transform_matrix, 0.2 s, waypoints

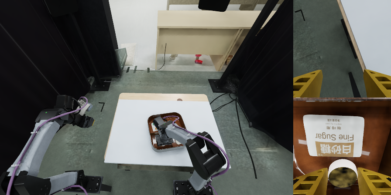R 246 -154 26, 1 1 -100, 20 -98 -1, 35. L 297 305 224, 43 -16 -89, -34 -94 1, 52. Camera -46 -70 870, 63 4 -78, 4 -100 -2
right matrix: 0.979 0.201 0.015 0.246 0.201 -0.980 0.011 -0.154 0.017 -0.008 -1.000 0.026; gripper: 0.035
left matrix: 0.840 -0.336 0.427 0.297 -0.297 -0.942 -0.159 0.305 0.455 0.007 -0.890 0.224; gripper: 0.052

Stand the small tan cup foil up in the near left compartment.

right matrix: 0.981 0.193 -0.009 0.242 0.193 -0.981 -0.010 -0.157 -0.011 0.008 -1.000 0.020; gripper: 0.030
left matrix: 0.842 -0.333 0.425 0.298 -0.294 -0.943 -0.156 0.305 0.452 0.006 -0.892 0.224; gripper: 0.053
